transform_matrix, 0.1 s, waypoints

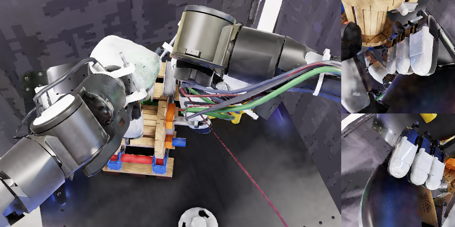R 455 -63 110, -36 36 -86, -81 33 48, 10, tips 33 87 68, 33 51 73, 25 75 6, 39 75 -6, 52 74 -22. L 497 37 140, -7 -24 -97, 93 -38 3, 53, tips 22 -108 72, 21 -29 74, 23 -72 9, 39 -70 -3, 56 -67 -12. Camera 171 74 698, 47 -14 -87, -29 -96 0
right matrix: -0.461 -0.811 -0.359 0.455 -0.870 0.334 0.362 -0.063 -0.173 0.480 -0.860 0.110; gripper: 0.010; thumb: 0.033 0.087 0.068; index: 0.033 0.051 0.073; middle: 0.025 0.075 0.006; ring: 0.039 0.075 -0.006; little: 0.052 0.074 -0.022
left matrix: 0.372 0.926 -0.068 0.497 0.895 -0.377 -0.240 0.037 -0.248 0.028 -0.968 0.140; gripper: 0.053; thumb: 0.022 -0.108 0.072; index: 0.021 -0.029 0.074; middle: 0.023 -0.072 0.009; ring: 0.039 -0.070 -0.003; little: 0.056 -0.067 -0.012

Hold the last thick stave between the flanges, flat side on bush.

right matrix: -0.472 -0.804 -0.361 0.455 -0.865 0.344 0.365 -0.063 -0.169 0.485 -0.858 0.110; gripper: 0.000; thumb: 0.033 0.088 0.068
left matrix: 0.366 0.928 -0.073 0.496 0.897 -0.372 -0.237 0.039 -0.247 0.021 -0.969 0.158; gripper: 0.059; thumb: 0.022 -0.107 0.071
